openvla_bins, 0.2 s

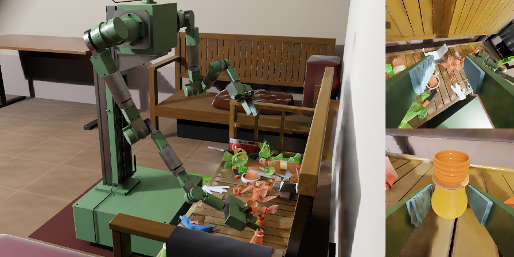R 264 379 1558, 88 46 11, -7 35 -94, 51. L 275 -77 1845, 39 84 -38, -66 -4 -75, 47. Base. Camera 916, 0 -94 -34

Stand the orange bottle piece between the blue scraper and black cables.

128 132 131 129 128 128 136 128 128 128 128 128 128 134 128 128 128
